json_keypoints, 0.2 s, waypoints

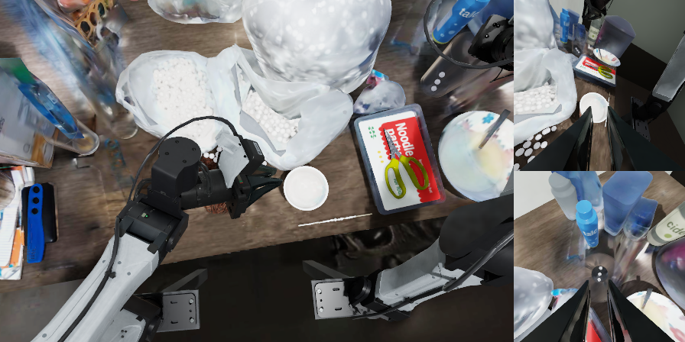R 468 -472 206, 54 -28 -79, -47 -88 -1, 25. L 247 -45 183, 15 -92 -36, -86 -30 40, 22. Camera 148 -8 762, 19 -2 -98, -7 -100 1
{"right": {"points": [403.2, -438.5, 300.8, 478.9, -452.4, 206.0, 457.5, -492.5, 205.7]}, "left": {"points": [229.3, 65.2, 226.0, 229.0, -51.8, 191.8, 265.6, -39.2, 174.7]}}

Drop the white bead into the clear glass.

{"done": true}
